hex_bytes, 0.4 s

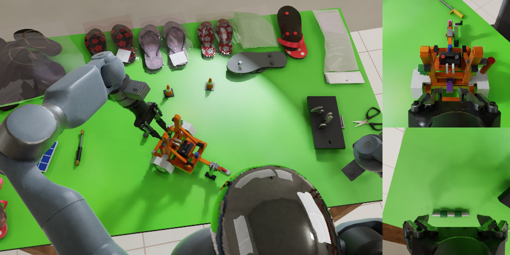R 588 1181 462, 40 87 28, -57 0 82, 91. L -89 1103 519, 45 87 -22, -46 2 -89, 31. Camera 1206, 0 90 44, 100 0 0

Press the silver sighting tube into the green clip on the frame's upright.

7F97FA8B08137EC80B809800800800800800800B1C
